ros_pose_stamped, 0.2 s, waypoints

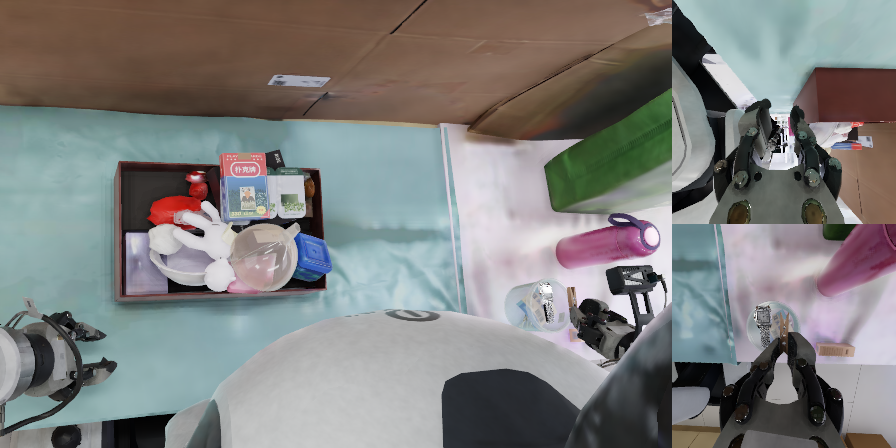R 124 -554 125, 50 1 -86, 0 -100 -1, 10. L 119 175 97, 3 -60 -80, 100 6 -1, 23. Camera 127 209 972, 15 -38 -91, -7 -92 37
right_pose: {position: {x: 0.1237, y: -0.5537, z: 0.1250}, orientation: {x: -0.966, y: 0.000, z: -0.260, w: 0.005}}
right_gripper: {position: 0.0098}
left_pose: {position: {x: 0.1191, y: 0.1747, z: 0.0966}, orientation: {x: 0.649, y: 0.693, z: -0.217, w: 0.227}}
left_gripper: {position: 0.0234}

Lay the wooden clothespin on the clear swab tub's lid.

right_pose: {position: {x: 0.1237, y: -0.5540, z: 0.1202}, orientation: {x: -0.966, y: 0.000, z: -0.260, w: 0.004}}
right_gripper: {position: 0.0000}
left_pose: {position: {x: 0.1191, y: 0.1747, z: 0.0968}, orientation: {x: 0.649, y: 0.693, z: -0.216, w: 0.227}}
left_gripper: {position: 0.0237}
